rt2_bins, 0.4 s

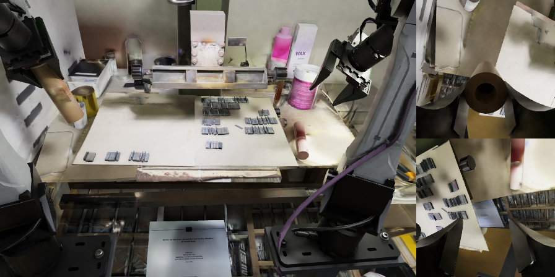R 343 -338 211, 48 28 -83, -32 -83 -46, 66. L 347 292 248, 63 -9 -77, 23 -93 29, 43. Camera -252 25 544, 78 -11 -61, -10 -99 5

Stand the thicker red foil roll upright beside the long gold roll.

0 137 124 97 109 137 134 64 151 135 101 148 129 127 255
